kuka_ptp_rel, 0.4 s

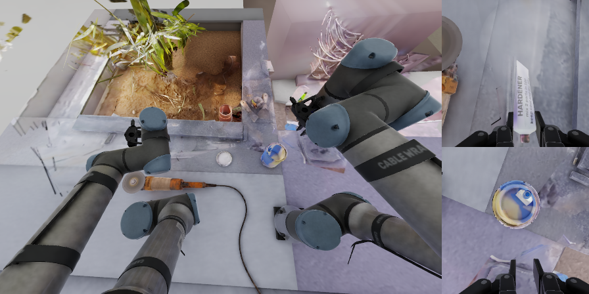R joints -65 -68 -118 -85 88 -89, 353 -297 256, -2 -4 -100, 92 39 -3, 24. L joints -76 -66 -145 -49 111 276, 306 345 138, 7 39 -92, 98 15 14, 28. Camera 53 6 764, 39 4 -92, 5 -100 -2

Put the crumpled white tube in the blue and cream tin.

R: PTP_REL {A1 0.17, A2 -0.02, A3 -0.01, A4 0.02, A5 0.00, A6 0.17}
L: PTP_REL {A1 -13.52, A2 0.46, A3 3.78, A4 -2.66, A5 -7.46, A6 -18.89}
L: GRIP(0.4)
